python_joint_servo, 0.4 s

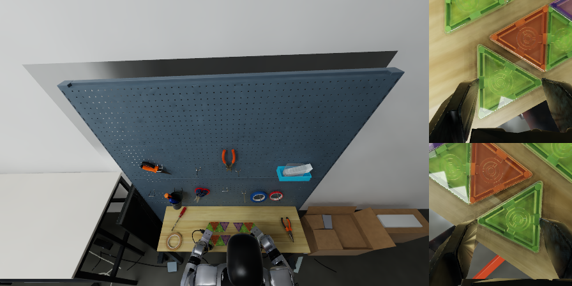R joints -20 -26 23 -2 -5 70 31, 205 -148 29, 16 21 -97, 62 -78 -6, 59. L joints -4 29 -10 -2 -12 51 -19, 195 170 29, 32 -23 -92, -45 -89 7, 59. Camera -51 79 1237, 69 5 -73, 3 -100 -4
right.servo_j([-0.350, -0.454, 0.403, -0.031, -0.083, 1.225, 0.545])
right.gripper.move(0.059)
left.servo_j([-0.071, 0.510, -0.183, -0.042, -0.216, 0.890, -0.333])
left.gripper.move(0.059)

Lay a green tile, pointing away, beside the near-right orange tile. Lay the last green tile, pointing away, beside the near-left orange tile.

right.servo_j([-0.322, -0.351, 0.317, -0.019, -0.085, 1.266, 0.453])
right.gripper.move(0.052)
left.servo_j([-0.075, 0.492, -0.209, -0.007, -0.203, 0.852, -0.332])
left.gripper.move(0.053)
